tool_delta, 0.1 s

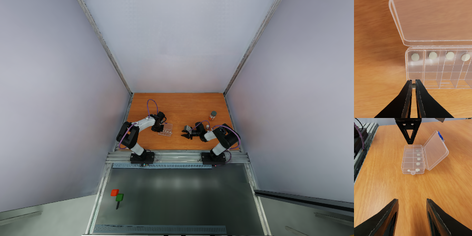R 51 907 364, -90 42 15, 17 2 98, 36. L -173 921 395, 1 100 3, 98 0 -19, 5. Camera 967, 0 86 50, 100 0 0

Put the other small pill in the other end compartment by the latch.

R500500500500500500500 L494503499499500499496
